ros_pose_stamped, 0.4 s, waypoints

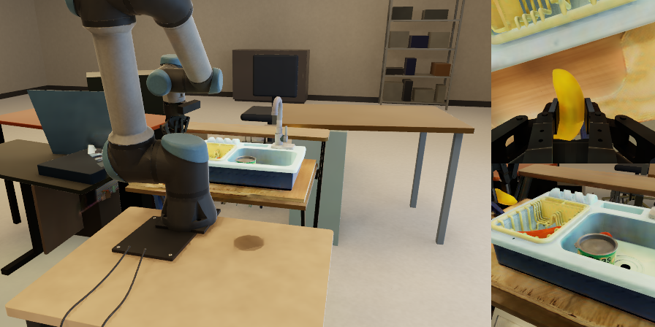R 349 187 76, 11 7 -99, -95 31 -9, 25. Camera -908 -399 456, 92 24 -32, 25 -97 0
pose: {position: {x: 0.3489, y: 0.1868, z: 0.0763}, orientation: {x: -0.588, y: 0.806, z: -0.007, w: 0.066}}
gripper: {position: 0.0246}

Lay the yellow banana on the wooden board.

pose: {position: {x: 0.3549, y: 0.1858, z: 0.0463}, orientation: {x: -0.577, y: 0.814, z: -0.007, w: 0.064}}
gripper: {position: 0.0001}
